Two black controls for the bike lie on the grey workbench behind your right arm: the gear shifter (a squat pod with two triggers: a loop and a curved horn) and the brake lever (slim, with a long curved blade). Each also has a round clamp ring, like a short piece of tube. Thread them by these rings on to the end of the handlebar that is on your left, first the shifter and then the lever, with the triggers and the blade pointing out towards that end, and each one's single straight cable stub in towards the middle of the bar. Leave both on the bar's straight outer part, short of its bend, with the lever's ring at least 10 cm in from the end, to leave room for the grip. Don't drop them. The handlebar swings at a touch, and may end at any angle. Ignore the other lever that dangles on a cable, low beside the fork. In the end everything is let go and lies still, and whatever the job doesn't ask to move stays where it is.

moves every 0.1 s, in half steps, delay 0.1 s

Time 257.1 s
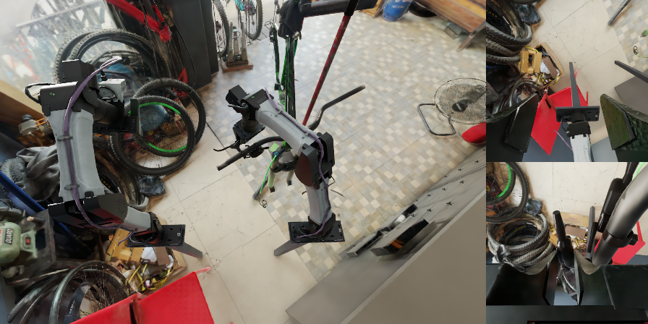C562 R500685372499598522562518423022 L407648354501589546600499501087

R556538453473494470490
R554538454475496471490
R551536460479498473490
R548532468483500476490
R541530477487500478490
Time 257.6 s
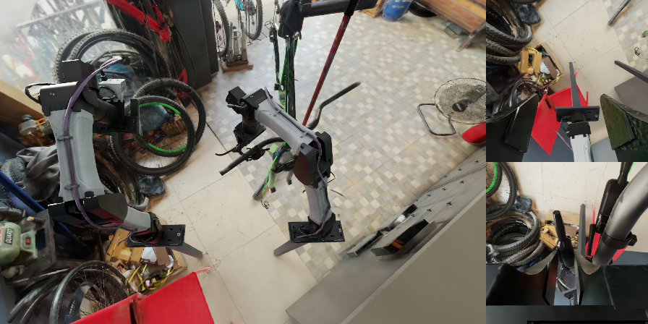C562 R503687368502599515565510424022 L407648354501589546600499501087

R536528482491502479490
R534526486492502481490
R534526488492502481490
R532526490494502481490
R531526492494502483490
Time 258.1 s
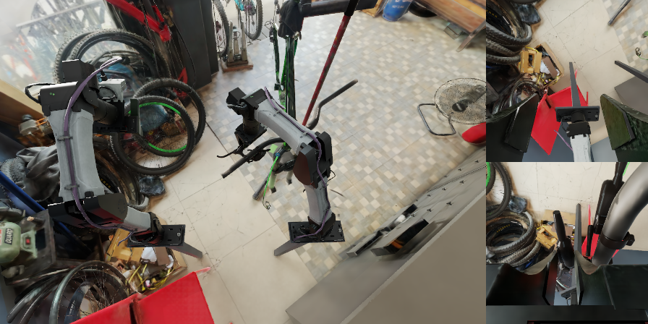C562 R503687367503599513565508425022 L407648354501589546600499501087

R531526492494502483490
R531526492494502483490
R531526492494502483490
R531526492494502483490
R531526492494502483490
R531526492494502483490
R531524492494502483490
R531526492494502483490
R527520495494502487490
R527516497491502491490
R522512501491502493490
R520508504492502497490
R517502508494500499490
R513498510496502501490
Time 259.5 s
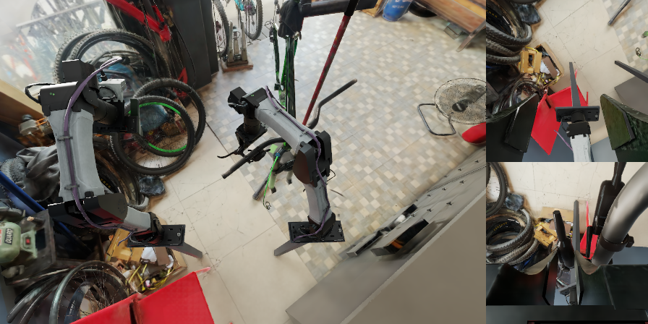C562 R504687367501600509565506425022 L407648354501589546600499501087

R511498509
R507496505
R505496505
R505496505
R505496505
R505496505
R505496505
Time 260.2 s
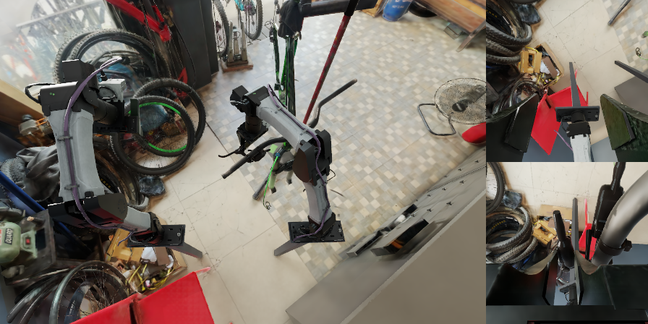C562 R505688368501600507565505425022 L407648354501589546600499501087

R505496505
R504496502
R502496502
hold
hold
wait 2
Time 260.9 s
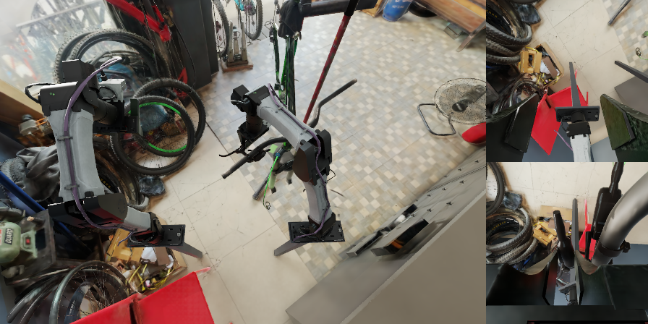C562 R506688368502600507565505424022 L407648354501589546600499501087

hold
hold
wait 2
R498502498500500500508
R498506498
R500514498496500499500
